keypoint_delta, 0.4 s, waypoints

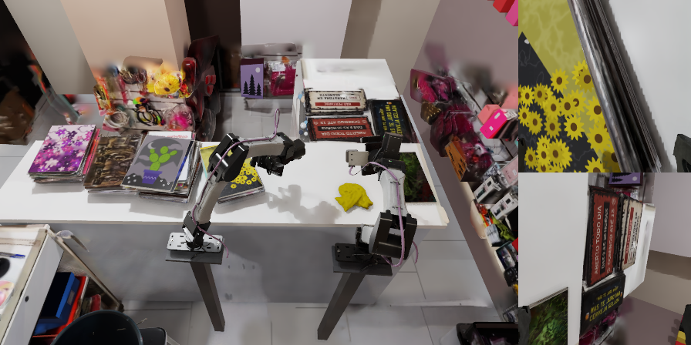R 391 922 870, -17 54 83, -9 -84 53, 90. L 9 1065 921, -43 78 45, 88 48 0, 89. Camera 1178, 0 77 64, 100 0 0

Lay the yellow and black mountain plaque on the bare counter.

R501499499502495507501491501 L495503493491508488489494493
